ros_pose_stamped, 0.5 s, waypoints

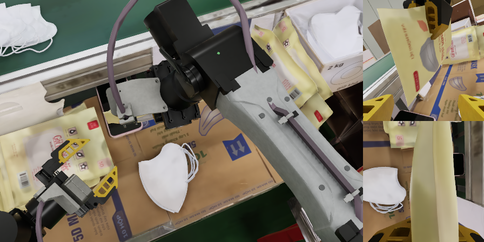R 349 -11 239, 26 37 -89, 94 9 32, 9. L 291 103 200, 59 -81 5, -73 -56 -40, 60. Camera 59 7 806, 41 -9 -91, -21 -98 0
right_pose: {position: {x: 0.3488, y: -0.0109, z: 0.2386}, orientation: {x: -0.634, y: -0.737, z: -0.234, w: 0.023}}
right_gripper: {position: 0.0094}
left_pose: {position: {x: 0.2914, y: 0.1033, z: 0.1998}, orientation: {x: 0.537, y: -0.432, z: 0.699, w: 0.189}}
left_gripper: {position: 0.0604}

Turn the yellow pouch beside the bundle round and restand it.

right_pose: {position: {x: 0.3466, y: -0.0026, z: 0.2373}, orientation: {x: -0.412, y: -0.878, z: -0.242, w: -0.026}}
right_gripper: {position: 0.0032}
left_pose: {position: {x: 0.2892, y: 0.1064, z: 0.1975}, orientation: {x: 0.515, y: -0.462, z: 0.707, w: 0.148}}
left_gripper: {position: 0.0602}
